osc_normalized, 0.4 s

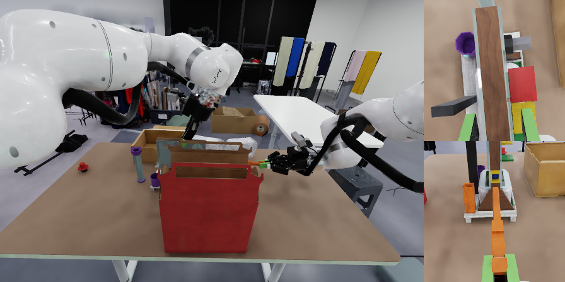R 575 -216 101, -1 99 -17, 100 1 0, 12. L 575 98 194, 1 43 -90, 100 0 0, 41. Camera -19 17 532, 87 -3 -49, -1 -100 6

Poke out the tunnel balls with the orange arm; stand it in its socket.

[0.000, 0.000, 0.000, 0.000, 0.000, 0.000, 1.00, 0.034, 0.083, 0.212, -0.043, 0.067, -0.549, 0.09]
